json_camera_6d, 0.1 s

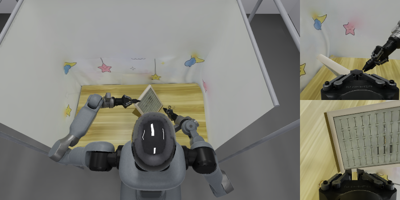R 105 70 1362, -48 -36 80, -36 -75 -55, 12. L -73 6 1265, 93 -3 36, 20 87 -45, 0. Camera 1331, 0 -47 -88
{"right": {"position": [0.105, 0.070, 1.362], "rotation": [-0.801, 0.553, -0.229, -0.361, -0.752, -0.552], "gripper": 0.012}, "left": {"position": [-0.073, 0.006, 1.265], "rotation": [0.295, -0.488, -0.822, 0.201, 0.872, -0.446], "gripper": 0.000}}

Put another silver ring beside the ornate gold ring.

{"right": {"position": [0.057, 0.048, 1.325], "rotation": [-0.751, 0.620, -0.226, -0.397, -0.699, -0.595], "gripper": 0.013}, "left": {"position": [-0.074, 0.011, 1.270], "rotation": [0.305, -0.498, -0.812, 0.200, 0.867, -0.456], "gripper": 0.000}}
